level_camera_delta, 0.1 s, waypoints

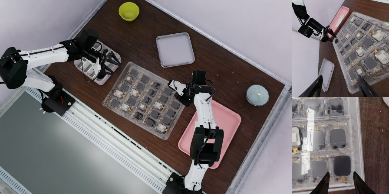R 179 1134 338, -29 93 22, 55 -3 83, 43. L -141 1020 437, 82 42 -37, -55 75 -37, 64. Camera 1175, 0 96 28, 100 0 0

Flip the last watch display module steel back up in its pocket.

R501501504500500499501 L500500500500500500501
